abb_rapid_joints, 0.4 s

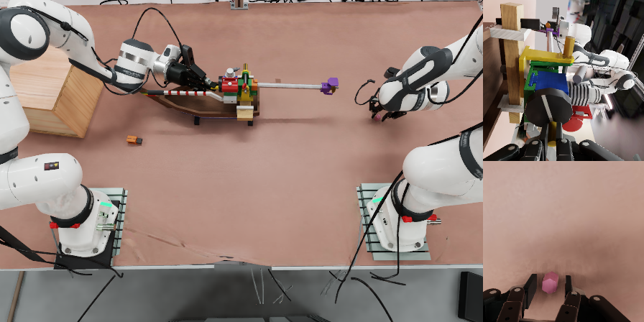R joints -12 6 8 -163 -4 169 24, 356 -544 21, 0 0 -100, -42 -91 0, 37. L joints 13 50 -34 -111 -66 100 51, 402 97 172, -46 -88 9, 16 1 99, 13. Camera -225 8 1027, 37 -1 -93, -2 -100 0
T_ROB_R: MoveAbsJ [-11.8,6.2,7.5,-162.8,-3.9,169.1,23.8], vmax, fine, tool0;
T_ROB_R: g_MoveTo 37.4;
T_ROB_L: MoveAbsJ [13.2,50.2,-33.7,-110.9,-65.8,100.2,50.8], vmax, fine, tool0;
T_ROB_L: g_MoveTo 12.9;

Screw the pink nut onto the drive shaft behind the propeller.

T_ROB_R: MoveAbsJ [-11.6,6.4,7.3,-162.4,-4.1,168.7,24.3], vmax, fine, tool0;
T_ROB_R: g_MoveTo 37.9;
T_ROB_L: MoveAbsJ [13.2,50.3,-33.8,-110.8,-65.7,99.9,50.7], vmax, fine, tool0;
T_ROB_L: g_MoveTo 0.0;
